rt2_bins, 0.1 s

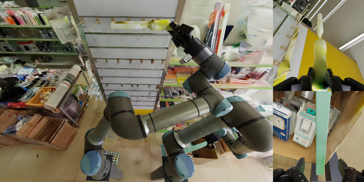R 221 -620 1027, -14 45 -88, -95 -30 0, 70. L 461 -143 1951, 52 74 44, -65 1 76, 31. Camera -85 6 2110, 67 1 -74, 3 -100 0

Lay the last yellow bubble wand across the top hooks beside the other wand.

0 128 128 128 128 128 128 51 142 127 131 128 128 128 255
